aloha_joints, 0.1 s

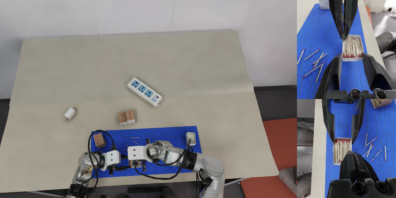R joints -77 -32 67 -5 45 49 34, 259 57 74, 1 55 -83, 99 9 8, 0. L joints -16 46 -12 2 -19 9 -75, 242 91 55, 5 -88 -48, -100 -6 1, 32. Camera 60 19 1020, 44 -1 -90, 0 -100 1
[-0.276, 0.801, -0.206, 0.034, -0.326, 0.153, -1.316, 0.39, -1.338, -0.564, 1.172, -0.091, 0.780, 0.861, 0.589, 0.00]

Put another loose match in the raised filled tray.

[-0.276, 0.801, -0.206, 0.034, -0.326, 0.153, -1.316, 0.37, -1.314, -0.556, 1.175, -0.110, 0.789, 0.874, 0.563, 0.00]
